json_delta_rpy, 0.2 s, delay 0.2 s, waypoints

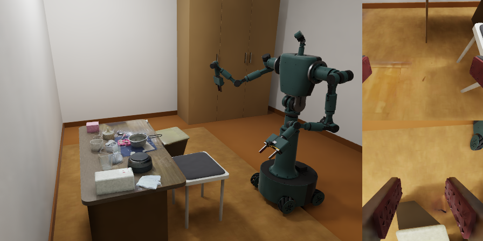R 344 -729 157, -21 1 -98, 6 100 0, 36. L 607 418 21, 81 3 -59, 2 -100 -2, 86. Base. Head -45 39. Camera 1649 1708 822, -32 -88 -34, -94 34 0

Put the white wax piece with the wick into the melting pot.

{"right": {"position": {"x": 0.4, "y": 0.3, "z": -0.1}, "rotation": {"roll": 0.0, "pitch": 0.0, "yaw": 0.1}, "grip": 0.43}, "left": {"position": {"x": 0.6, "y": 0.4, "z": 1.0}, "rotation": {"roll": 0.0, "pitch": -0.1, "yaw": 0.0}}, "base": {"forward": 21.5, "left": 19.3, "turn_left": 1.9}}
